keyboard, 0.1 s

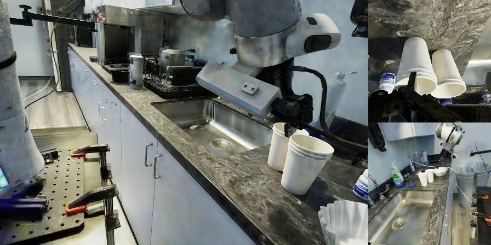R 200 151 387, 42 83 36, -55 -8 83, 88. Camera 319, 4 40 92, 99 -11 0

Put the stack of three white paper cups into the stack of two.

> d6 f4 l1
